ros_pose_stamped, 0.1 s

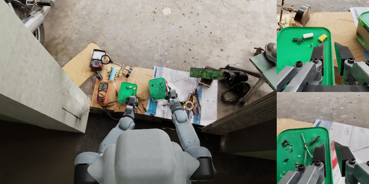R 533 -216 116, 88 13 -46, 15 -99 0, 16. L 495 29 110, 85 -19 -49, -22 -98 0, 17. Camera 29 10 1578, 31 -1 -95, -5 -100 -1
right_pose: {position: {x: 0.5333, y: -0.2161, z: 0.1157}, orientation: {x: -0.853, y: -0.062, z: -0.517, w: 0.039}}
right_gripper: {position: 0.0165}
left_pose: {position: {x: 0.4947, y: 0.0292, z: 0.1103}, orientation: {x: 0.859, y: -0.095, z: 0.500, w: 0.058}}
left_gripper: {position: 0.0167}

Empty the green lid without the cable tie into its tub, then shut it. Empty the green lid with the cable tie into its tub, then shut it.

right_pose: {position: {x: 0.5385, y: -0.2169, z: 0.1090}, orientation: {x: -0.851, y: -0.062, z: -0.520, w: 0.038}}
right_gripper: {position: 0.0159}
left_pose: {position: {x: 0.4956, y: 0.0240, z: 0.1032}, orientation: {x: 0.858, y: -0.093, z: 0.503, w: 0.056}}
left_gripper: {position: 0.0161}
